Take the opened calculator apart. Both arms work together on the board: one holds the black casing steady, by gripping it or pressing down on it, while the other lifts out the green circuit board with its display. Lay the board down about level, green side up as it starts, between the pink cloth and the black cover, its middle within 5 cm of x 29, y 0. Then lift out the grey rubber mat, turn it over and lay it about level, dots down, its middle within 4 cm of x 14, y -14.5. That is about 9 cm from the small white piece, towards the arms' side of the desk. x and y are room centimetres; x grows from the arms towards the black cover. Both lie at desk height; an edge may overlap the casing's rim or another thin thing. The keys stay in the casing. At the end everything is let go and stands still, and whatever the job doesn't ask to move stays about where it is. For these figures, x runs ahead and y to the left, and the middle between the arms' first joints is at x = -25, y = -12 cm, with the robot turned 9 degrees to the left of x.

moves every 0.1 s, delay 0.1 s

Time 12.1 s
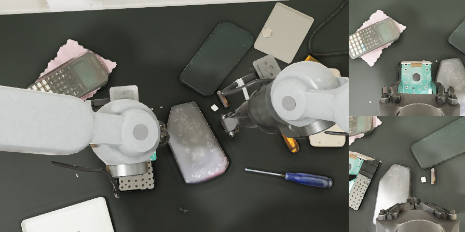C573 R523768326466594510583525550000e614639289 L482754328495594533599501512065e409635298

R496515501 L511499563509497501504
R496512499 L510500563509497501500
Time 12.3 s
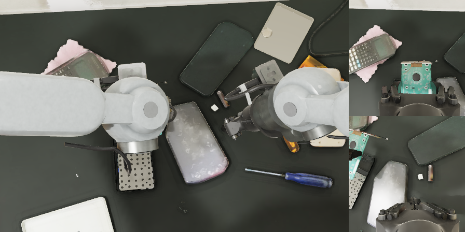C573 R523771326466594510583525550000e613640290 L484754340494592539599500514065e412637300

R496505500 L505507557507498501500
R497500501e495495505 L501511554507498501490
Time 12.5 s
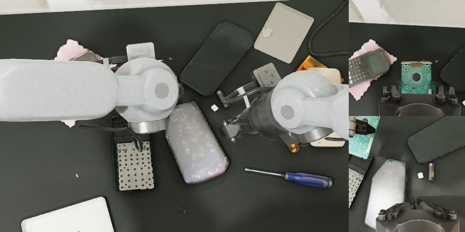C573 R523773326466594510583525550000e612640291 L486754352494590544599500515065e417638301

R497498502e495493506 L495518546505498501490
R497497503 L492522540504499501504
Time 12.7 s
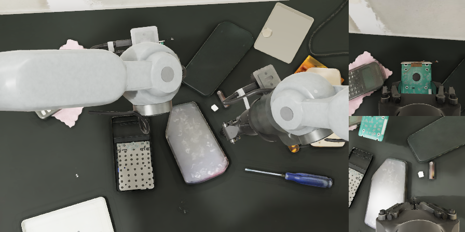C573 R523773325466594510583525550000e611640291 L487758361493588547599499515065e420641302

R497497503 L490525527
R497498502 L493527516
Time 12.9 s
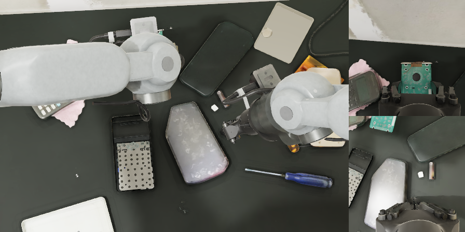C573 R523773326466594510583525550000e611639292 L485762368493587549599499516065e423644303

R498498502 L497523500495499500490
R498499502 L498518491491499500490
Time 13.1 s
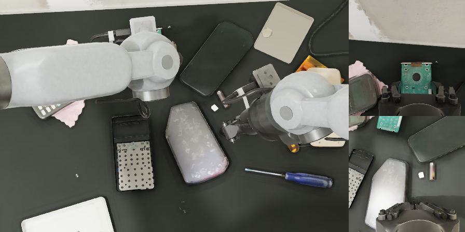C573 R522773326466593510583525550000e611639292 L485767367493588546599500516065e424647303

R499499501 L500512490489500499504
Re496494504 L501511489488500498500
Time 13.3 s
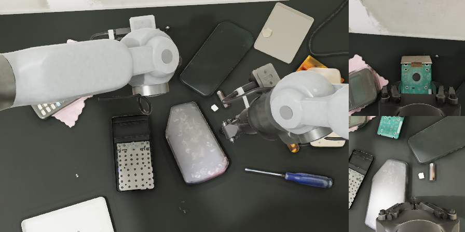C573 R522772326466593510583525550000e610639292 L485770365494592539599500515065e425648303

Re496493505 L499509492489499498490
L499509494490499499490
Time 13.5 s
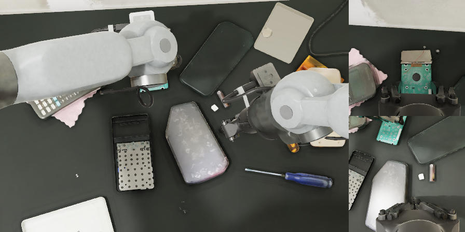C573 R522772326466593510583525550000e610638293 L485772363495595531599500515065e426649303

L499506497494499500514
L498502501498499500510
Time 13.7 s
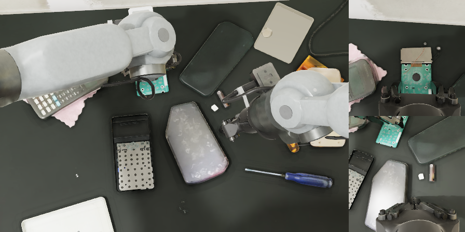C573 R522772326466593510583525550000e610638293 L486773362496596526599500516067e427649303

L498501500500500500507
L498502500
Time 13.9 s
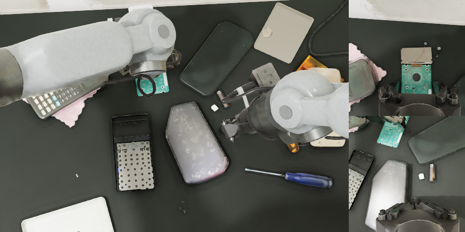C573 R522772326466593510583525550000e610638293 L486773362496597526599500516074e427650303

L499502499
L498502499
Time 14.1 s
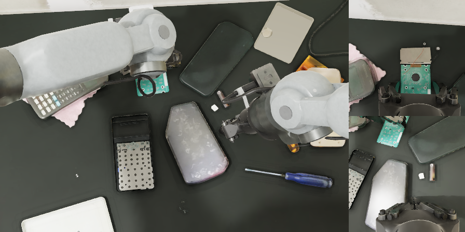C573 R522772326466593510583525550000e610638293 L486773362496597526599500515074e427650303

L498501500
hold
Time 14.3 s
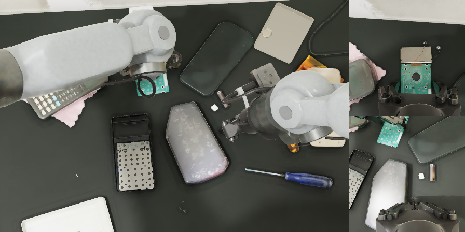C573 R522772326466593510583525550000e610637293 L486773362496597526599500516074e427650303

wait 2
R498500499 L500493499
R496500498 L500487498
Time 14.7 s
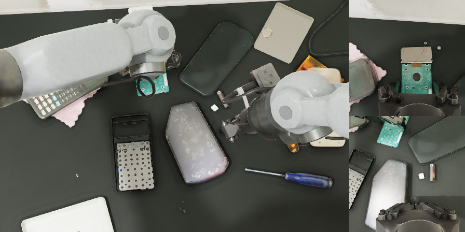C573 R522772326465593510583525550000e609637293 L485773362495597526599501516074e426649303

R494500497 L502476495
R494500497 L503469491
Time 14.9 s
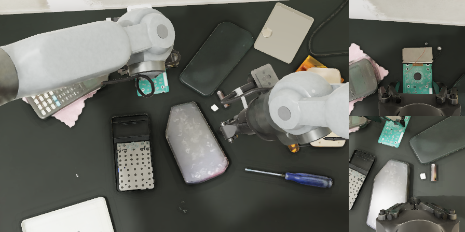C573 R521772325466593510583525550000e609638293 L485769361495597526599501516074e424647303

R494500497 L502467477499501499500e475489494
R494501497 L501470463497502499500e469492491
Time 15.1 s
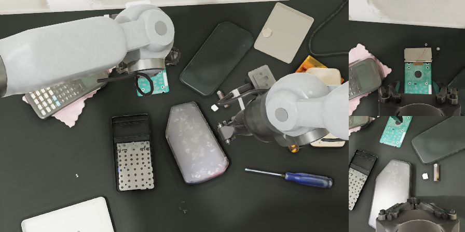C573 R520772325466593510583525550000e608638294 L484762358495596526599501516074e420644302

R494501497 L500485445496502499500
R494500497 L500496437496503498500
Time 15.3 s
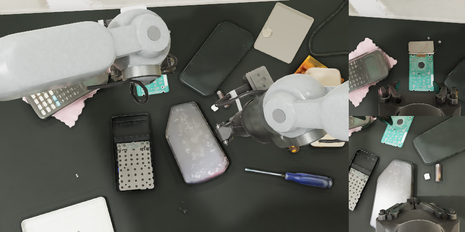C573 R519772324466593510583525550000e608638294 L484758348495597524599501516074e414643299

R494500497 L496503431494504499500
R495500497 L494504433494503499500
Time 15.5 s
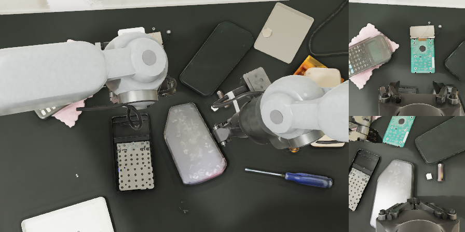C573 R518772324466593510583525550000e607638295 L482758335496598520599501514074e409643297

R497501498 L496505436495503499500
R498500499 L495507438496503500500
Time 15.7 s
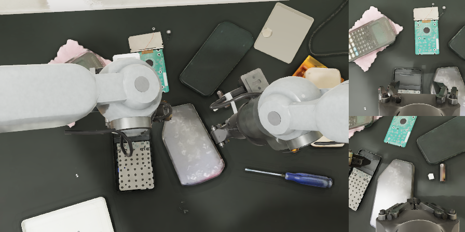C573 R517772323466593510583525550000e607638295 L481759323497598517599500513074e405643295

L496512446497502500500
L497515454497502499500
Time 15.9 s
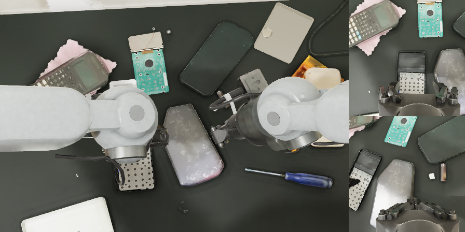C573 R517772323466593510583525550000e607638295 L481761312497599516599501512074e403645294

R501499501 L496518461
R504497502 L497520465e506503503
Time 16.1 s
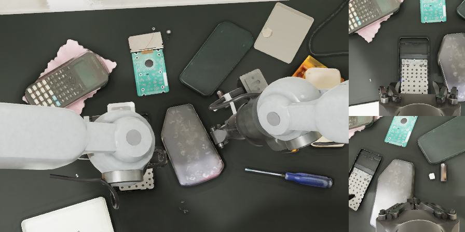C573 R517772323466593510583525550000e607638295 L480765305498599515599500511074e402646293

R504498502 L499513478e508498505
R503499503 L499503492
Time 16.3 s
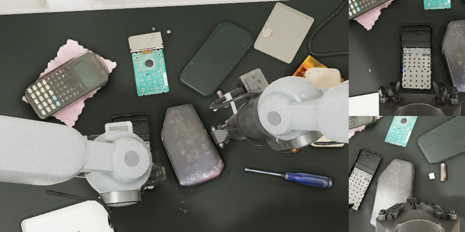C573 R517772324465593510583525550000e607638295 L479768299498599513599500511074e403647293

hold
hold
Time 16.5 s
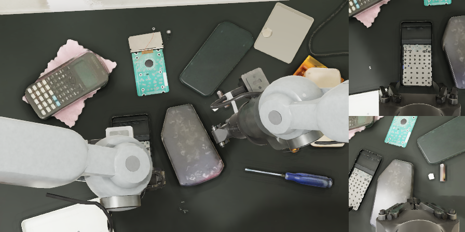C573 R517772323465593510583525550000e608638294 L479768299498599514599500511074e403647293

hold
hold
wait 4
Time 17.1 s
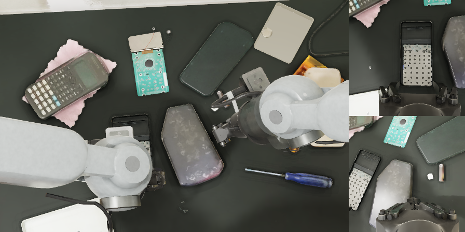C573 R518772324466593510583525550000e608638294 L479768299498599514599500511074e403646293

R499500499 L500503500
R498501499 L500506499500501500500
R497501498 L500508499
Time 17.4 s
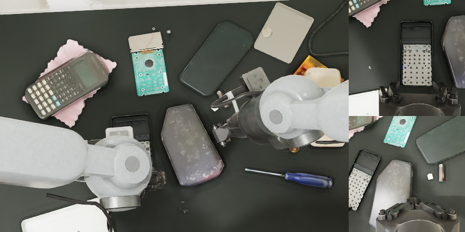C573 R518772324466593510583525550000e608638294 L480769299499599514599500510074e403647294

R497502498 L500508499500501501500e510494507
R497501498 L500505500e511491508
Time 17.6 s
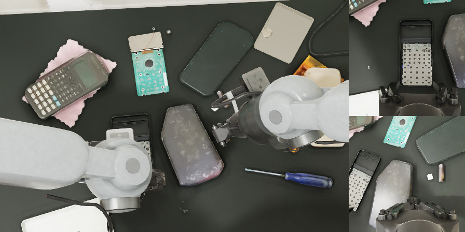C573 R518772324466593510583525550000e608638295 L480771298499599513600500510074e405646295

R495502497 L498504502
R494503497 L498506502
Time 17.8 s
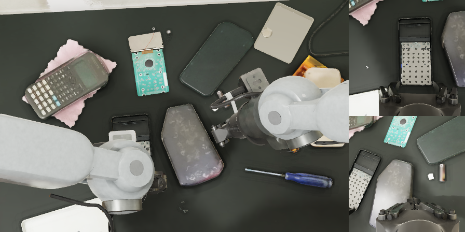C573 R517772324466593510583525550000e607638295 L480771299498599514600501510074e406646296

R495502496 L499504501
R497501498
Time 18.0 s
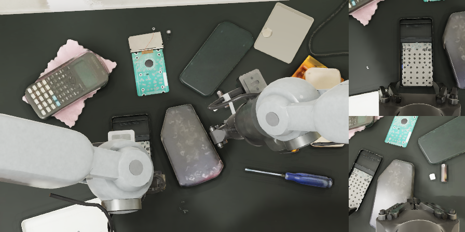C573 R516772323466593510583525550000e607639295 L479772299498599514600501510074e407646296

R498500499
R498500498
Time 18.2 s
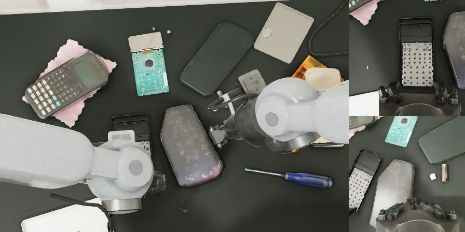C573 R516772323466593510583525550000e607639295 L480772299498599514600501510074e407646296

R498501498
R499501498
R499500499
hold
hold
L501500500
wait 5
L500500500500500500492
L500500500500500500492
L500500500500500500494
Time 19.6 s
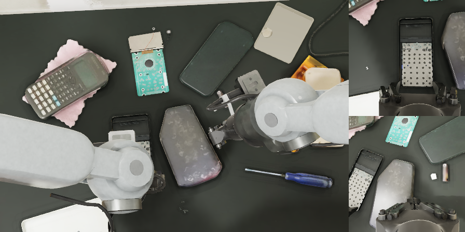C573 R516772323466593510583525550000e607639295 L480772299498599514600501510068e407646296

hold
hold
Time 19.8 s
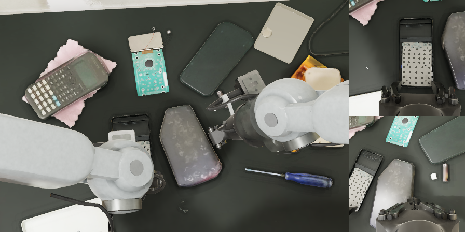C573 R516772323466593510583525550000e607639295 L480772299498599514600501510066e407646296

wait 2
L500501500
L500503500
L500502500e505496503
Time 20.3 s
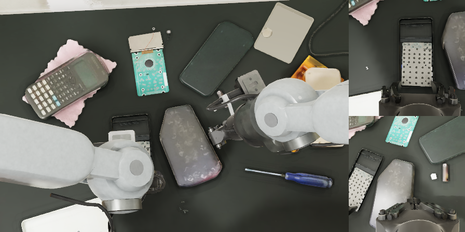C573 R516772323466593510583525550000e607639295 L479772299498599514600501510066e407646296

Le504495503
L499500501500500500491
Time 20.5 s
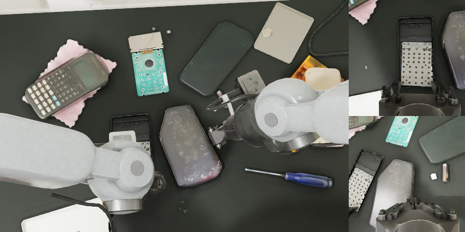C573 R516772323466593510583525550000e607639295 L480773299498599514600501509066e408645296

L500500500500500500491
L500500500500500500493
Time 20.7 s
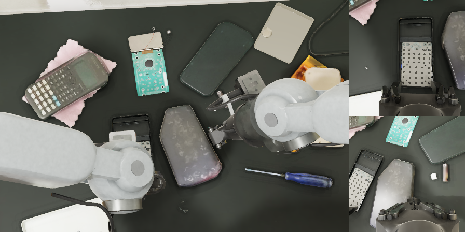C573 R516772323466593510583525550000e607639295 L480773299498599514600501509064e408645296

L499500501500500500493
L499500500500500500493
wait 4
R502494500 L500496500
R504487501500500501500 L500491500
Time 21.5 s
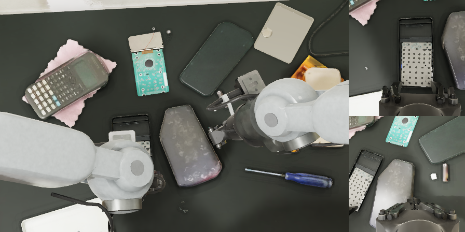C573 R516772322466593510583525551000e607638295 L480772299498599514600501509064e408645296

R507477504499501503540 L501475500501500495490
R510470505499503505540 L502460500501500490490
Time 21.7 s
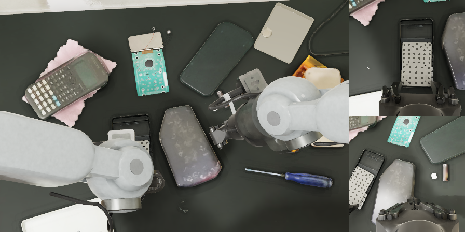C573 R517768322464593508582527550007e610636293 L479768299500599514600498510064e404642295

R505470502498506514540 L506462500502499484504
R500472494495509522540 L511469499503499479500
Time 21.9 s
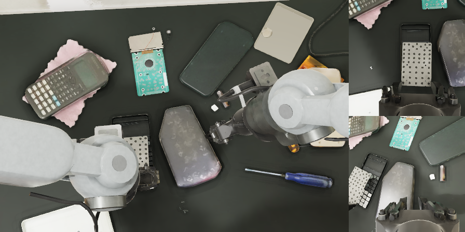C573 R516761322455589508580536548039e615634288 L481760300511598516599487510064e396638290

R503480490493512525540 L510477496502499476490
R501484488492512527533 L511481496502498475490
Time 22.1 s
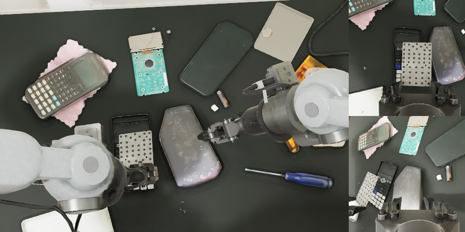C573 R514755320440579507575553540066e621635281 L483755300529594518595469510064e386636282

R501488486492512527518 L510486497502497474504
R501489486492512527506 L512488496502498473500
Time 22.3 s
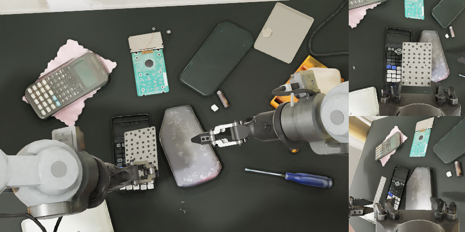C573 R513751318425566508565570531083e626638275 L487751300547586521586451510064e378637273

R500490483491512527500 L510490497503498472490e481506471
R500492484491512527500 L510491498503497471490e490507483
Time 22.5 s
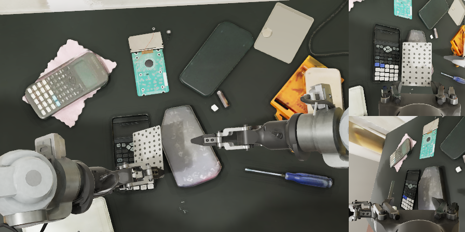C573 R511747315414549511550584522083e628641271 L490748299564573524573432510064e374639266

R498492482491511527500 L508494498502497471504
R498493481491511527500 L508496499502497471500
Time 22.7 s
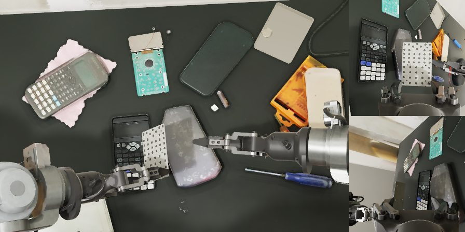C573 R511744312406531517533593513083e628646270 L493744299579556527555417509064e373642263

R495493480491510527500 L508496500503497472490
R494493479491510527500 L509495501503497471490e523530523
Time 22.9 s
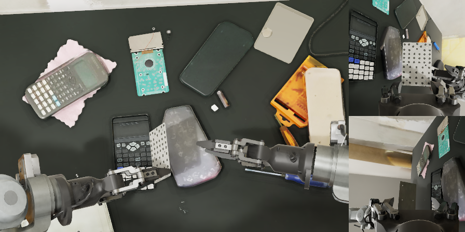C573 R510740309403512523513599506083e626653270 L495742298588536529536407508064e374648264

R495500485494505515500 L510495500503497471504e545526551
R497507490497501503500 L510499498504499473500
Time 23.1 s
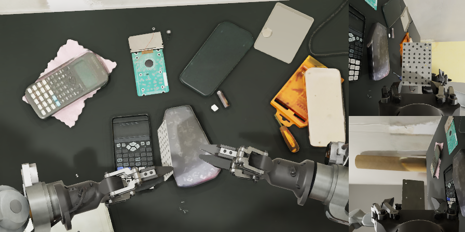C573 R508739306404500527500600500083e625658270 L498738300593513533512401506064e383654273

L504505495502501486490
L500509496
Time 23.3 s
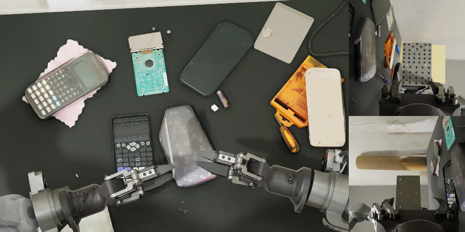C573 R508739306404500527500600500083e624659270 L500739298595500532499400504064e392657282

L497503501500500501504
hold
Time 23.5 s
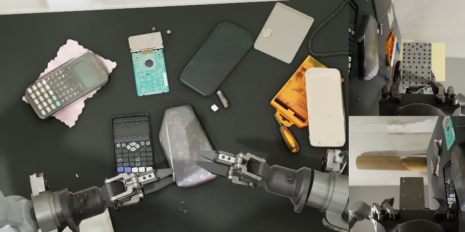C573 R508740306404500527500600500083e624659270 L499740298595501533500400504064e394658283

L500500500500500500490
hold
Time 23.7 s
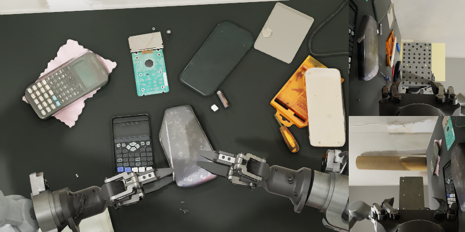C573 R508740306404500527500600500083e624659270 L499740298595501533500400504064e394658283

L501500500500500500504
R493500501
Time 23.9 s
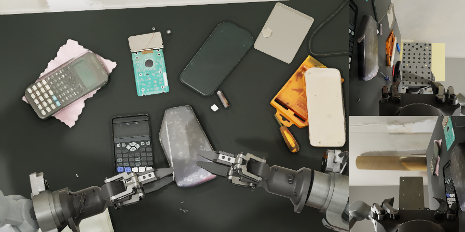C573 R508740306404500527500600500083e624659270 L499740298595501533500400504064e394658283

R486499501 L500500500500500500490
R475498503
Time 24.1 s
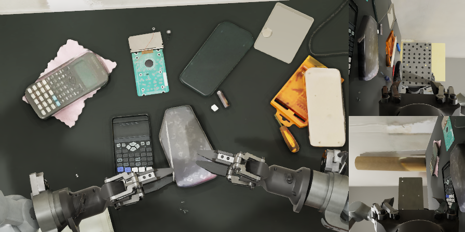C573 R506740306404501528501600500083e623660271 L499740298595501533500400504064e394658283

R469498506 L500500500500500500504
R473497505
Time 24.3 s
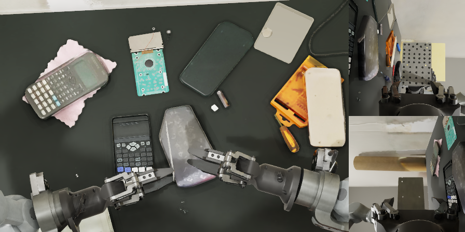C573 R501740308404501528501600500083e622661272 L499740298595501533500400504064e394658283

R480497503 L500500500500500500490
R489499501
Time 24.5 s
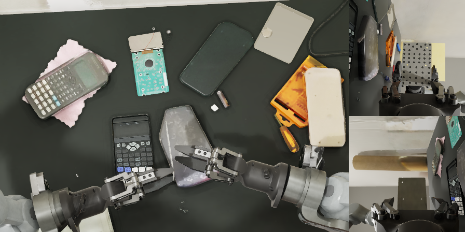C573 R497740308404501528501600500083e620662274 L499740298595501533500400504064e394658283

R494499500 L500500500500500500504
R498500500500500500475
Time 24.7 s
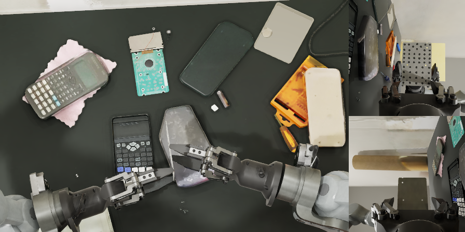C573 R496740308404501528501600500083e619663274 L499740298595501533500400504064e394658283

R499500500500500500475 L500500500500500500490
R499500500500500501481
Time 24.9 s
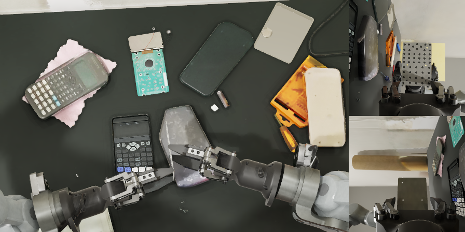C573 R496740309404501528501600500065e619663274 L499740298595501533500400504064e394658283

R499500499500499501494 L500500500500500500504
R499499499500499500494
